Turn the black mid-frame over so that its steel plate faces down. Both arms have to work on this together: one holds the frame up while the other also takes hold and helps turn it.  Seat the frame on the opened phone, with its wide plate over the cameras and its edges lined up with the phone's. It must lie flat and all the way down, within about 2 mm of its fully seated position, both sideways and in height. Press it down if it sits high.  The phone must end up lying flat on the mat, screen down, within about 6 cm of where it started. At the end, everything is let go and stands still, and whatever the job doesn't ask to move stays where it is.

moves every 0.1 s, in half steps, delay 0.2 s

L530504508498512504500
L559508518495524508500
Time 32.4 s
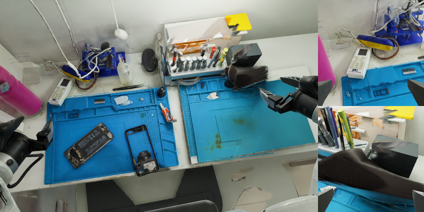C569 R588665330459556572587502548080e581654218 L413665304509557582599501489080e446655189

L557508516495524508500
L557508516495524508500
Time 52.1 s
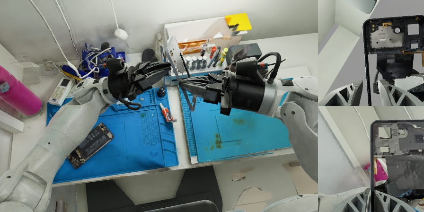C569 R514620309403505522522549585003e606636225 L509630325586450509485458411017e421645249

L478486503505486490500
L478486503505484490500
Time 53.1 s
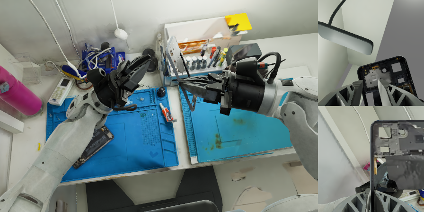C569 R514621309403505522522549585003e607634225 L496622327570434527506467406017e419650237

R492512497494496500498 L472488498503484492500e512514471
R492510501496496500498 L472488500503482490500
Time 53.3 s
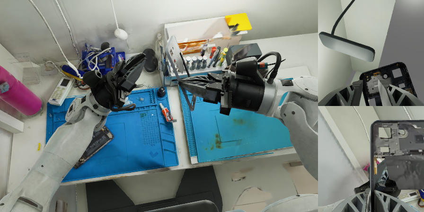C569 R514621309403505522521549585003e608633225 L494621327567432530511468406017e420650235

R492508501496496500498 L472488500505482492500
R488512501496496500498 L474488498505484492500
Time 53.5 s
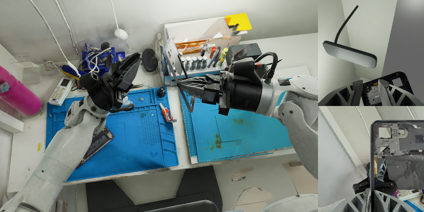C569 R513622309402505521520550584003e608633226 L491620327564430533514469406017e421652233

R484516501494494498498 L472490498505484492500
R482518501494494498498 L472490498503482492500
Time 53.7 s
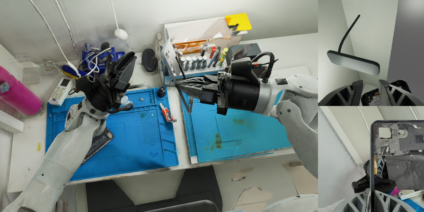C569 R512623308402506519519552583003e609633227 L488619327558428536521470407017e421652230

R482516503494494498498 L472490498503482492500
R490510501 L484494497502490496500
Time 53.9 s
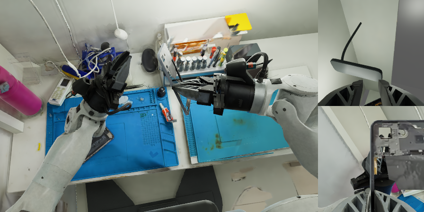C569 R510625308402507516517554583003e609633229 L485618327554426539526471408017e421653228

R490510503498494498498 L484494497500490496500
R482518501496492498498 L476492496502486494500
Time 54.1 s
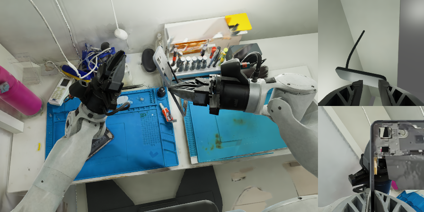C569 R508626308401508514516555582003e609633231 L483617327551424541530471409017e422653227

R480520501496492498498 L472494496502484494500
R480518501496492498498e502494530 L470494498502482496500
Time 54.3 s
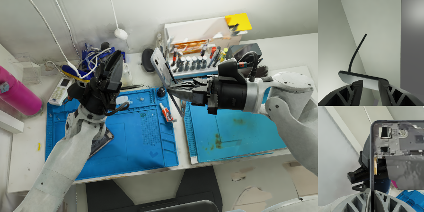C569 R507628308401508512514557581004e609633233 L480616326547423543534471410017e422654225

R488512501498494498498e504492524 L480494497502488496500
R488512503500494496498 L480496495500490496500
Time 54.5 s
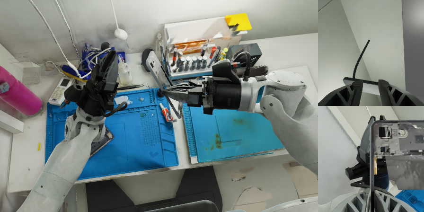C569 R504630308401509508512558581004e609633236 L477616326543422545539471412017e422654223

R482516501498492496498 L474494494500486496500
R480516501498492496498 L470494494502484496500e512506475
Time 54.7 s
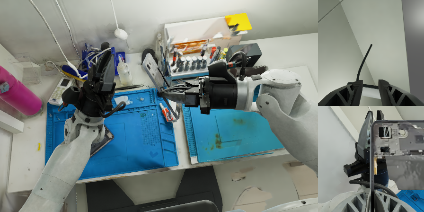C569 R503631308401510507511559580004e609632237 L476615326541421546541471414017e422654222

R480514501500492496498 L470496494502484496500e514508477
R482512501500492498498 L474496496500486496500
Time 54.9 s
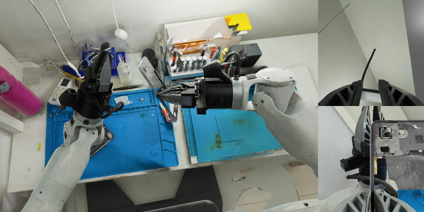C569 R502634307401512504510559580004e609632240 L473615326538421548545471416017e422654220

R482512501500492498498 L476498494500486498500
R482516501500492496498e494498530 L474498494500484498500
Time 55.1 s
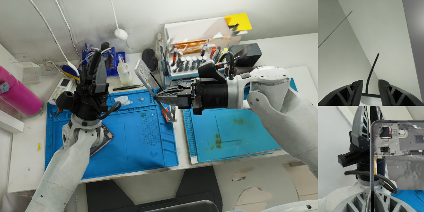C569 R499636307401513500508560580004e607633243 L470614325533420550550471419017e424655218

R480516501500490496498e494498532 L470500494498484498500
R480516503502490496498 L470498492498486498500
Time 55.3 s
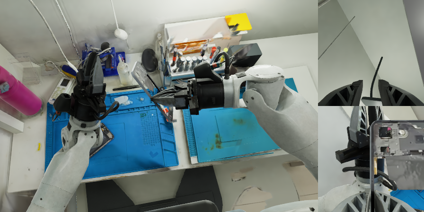C569 R497638306401514497506560580004e607634245 L467614325530420551554470422017e424655216

R480514503502492496498 L472498492500486498500e520506475
R478514501502492496498 L473500490500486498500e526508474
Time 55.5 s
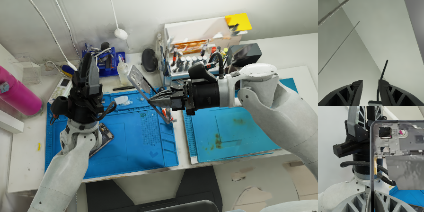C569 R495640306402516493504560580004e606634248 L464614324526420553559469425017e424655214

R478516499502490494498 L470504492498484498500
R478516499502490494498 L470504492498484500500
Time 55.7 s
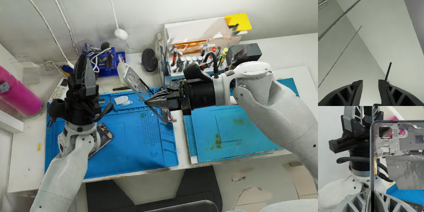C569 R493642306402518491503559580004e604635250 L461614323524420555562469428017e425656211

R478514501504490496498 L471502490498486498500
R478514501504490496498e488496533 L471502490498486498500e526506472
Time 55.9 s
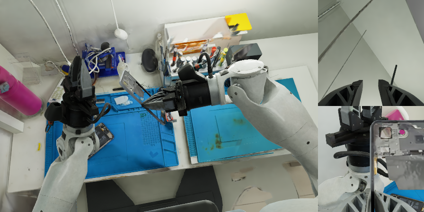C569 R491644305403520487502559581004e603636253 L458614323520420557566469432017e427656209

R484510501502492498498e494492528 L480502493498490500500e532508476
R486510503504492496498 L478504493498490500500
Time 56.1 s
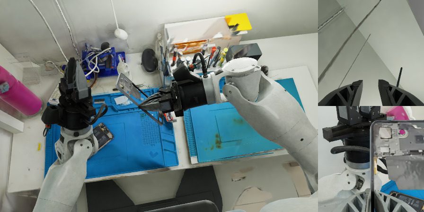C569 R489646305404522484499558581004e601636256 L455615322517420558569468435017e428656207

R482516501504492494498 L475504490496488500500
R478514499504490494498 L473506490496488500500
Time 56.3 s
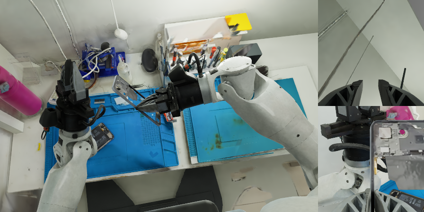C569 R488648305405523481498558582004e600635258 L453615321515421559572468438017e430657204

R478516499506488494498 L473506488496488502500e526502474
R476516498506490494498 L471506488496486502500e532504472
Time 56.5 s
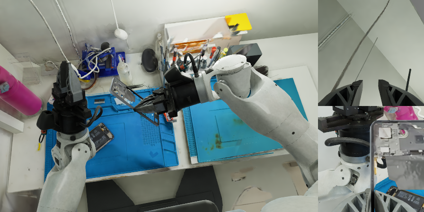C569 R486650304406526478496557582004e599636260 L451615320512422561574467442017e431656202

R478512499504492496498 L473504490496488500500
R480512499504490496498e486494529 L475506490496490502500
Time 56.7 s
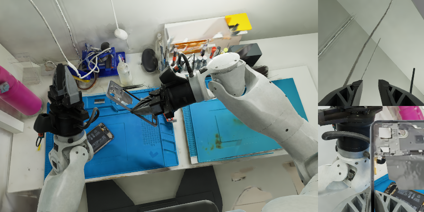C569 R484652304407528475494555583004e597636263 L448616319511423563577467446017e433656200

R480516499506488494498e484490531 L475508488496488502500
R478516501510488495498 L475510486494488502500e526498476
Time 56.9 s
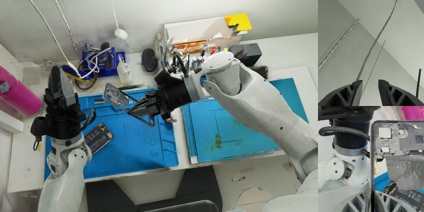C569 R482654303409530472492554584004e595636265 L446617318508424564579466449017e435656198

R476514500508490495498 L475508486494490502500e532500476
R476516496506490494498 L471508486496488502500
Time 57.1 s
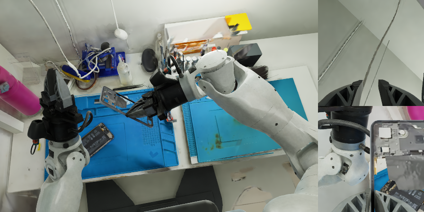C569 R480655303410532470491553584004e594635268 L444617317507425565581466452017e435656196

R482510499506492496498 L479506491496490502500
R482510499506490496498 L482508493496492502500
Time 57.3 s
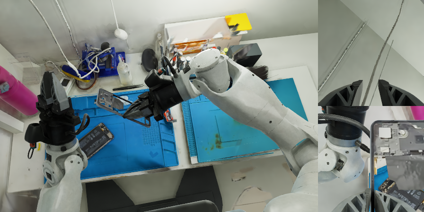C569 R478658302412535467488550586004e591636270 L440619316505427568583466457017e438656193

R480516497508488495498 L483508491496494504500
R476516496510488495498 L481508489496492504500e519496483
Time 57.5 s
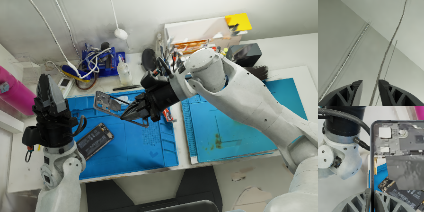C569 R476659302414537465486549586004e590636272 L438619315503428569585466460017e439655191

R476514496510488495498 L481508489494492502500e523498484
R478516499508488495498 L481508491494492502500
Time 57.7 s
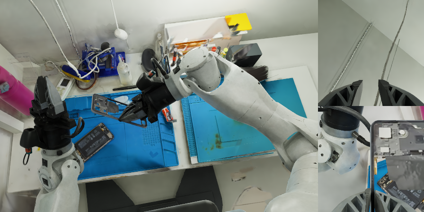C569 R474661301416540463484547587004e587635275 L437620314502429570587466463017e439655190

R476516498508488495498 L483508491496492502500
R476516496510488495498 L487506491496494502500
